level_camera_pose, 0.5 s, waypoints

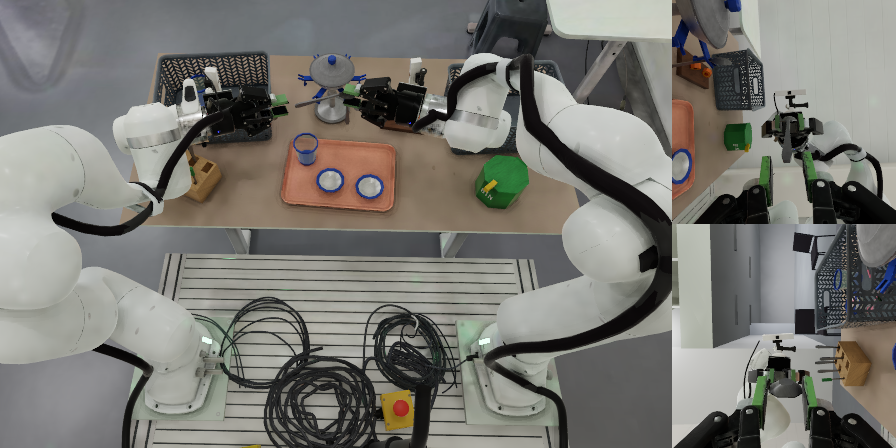R 34 782 712, -95 3 31, 3 100 -1, 28. L -114 782 684, 95 6 30, 5 -100 5, 27. Camera 1047, 1 89 45, 100 -1 0
R509695428405503531503600499028 L472695421595506530505400505027

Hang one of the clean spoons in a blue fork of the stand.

R507697431408535519533593485000 L441703422573558536540420545026
